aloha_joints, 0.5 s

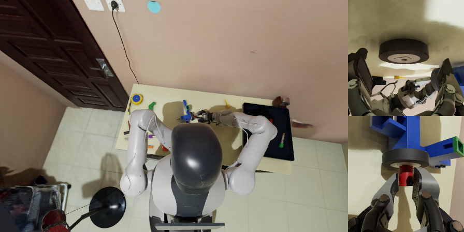R joints -160 57 113 -85 -50 9 -37, 457 -107 44, 24 83 -50, 74 18 65, 20. L joints -25 -93 46 -120 118 -39 -20, 275 -48 27, 35 -34 -87, 69 72 -1, 94. Camera 26 56 1227, 34 1 -94, -1 -100 -1
[-0.434, -1.628, 0.808, -2.095, 2.054, -0.687, -0.342, 0.78, -2.790, 0.996, 1.968, -1.485, -0.881, 0.150, -0.654, 0.17]

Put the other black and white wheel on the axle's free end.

[-0.437, -1.658, 0.830, -2.073, 2.035, -0.652, -0.351, 0.33, -2.790, 0.996, 1.968, -1.485, -0.881, 0.150, -0.654, 0.00]
